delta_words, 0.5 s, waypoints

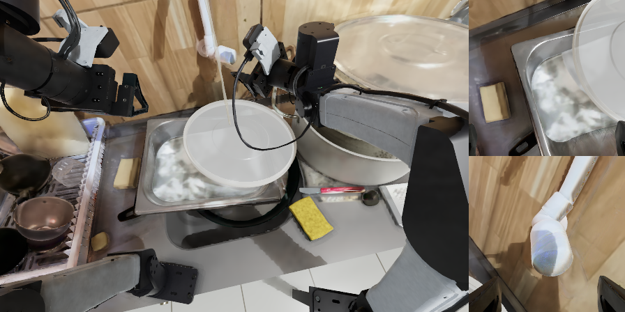R -5 315 449, -75 13 64, 55 -41 73, 69. L -238 260 277, 6 89 45, 99 1 -16, 98. Camera 716, -7 86 51, 100 9 0

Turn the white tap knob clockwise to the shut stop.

R left 39 down 1 away 37 tipaway 4 ccw 7 tipleft 5 close 1
